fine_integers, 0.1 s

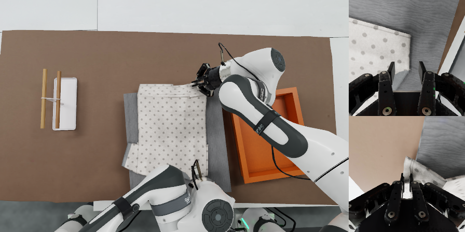R 637 -95 106, 2 55 -83, -98 -16 -13, 12. L 251 -97 134, -2 0 -100, -97 -25 2, 44. Camera 433 -1 884, 9 -1 -100, 1 -100 1
63677,-9461,10586,-20369,16659,4793,1182,25108,-9659,13439,24703,-19208,-308,4429

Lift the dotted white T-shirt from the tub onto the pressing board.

63691,-9458,10597,-20368,16659,4791,3,25082,-10037,13117,24821,-19195,-84,4435
